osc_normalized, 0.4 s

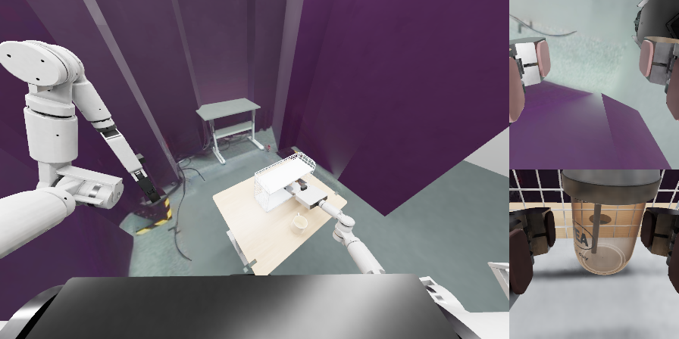R 756 -280 69, 84 45 -30, 47 -88 0, 101. L 435 433 364, -9 -2 -100, -69 -72 8, 102. Base. Camera 59 -2 872, 71 -2 -70, -1 -100 2

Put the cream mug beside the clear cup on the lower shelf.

[-0.088, -0.055, 0.028, 0.004, 0.000, -0.002, -1.00, 0.000, 0.000, 0.000, 0.000, 0.000, 0.000, -1.00, 0.000, 0.000, 0.000]
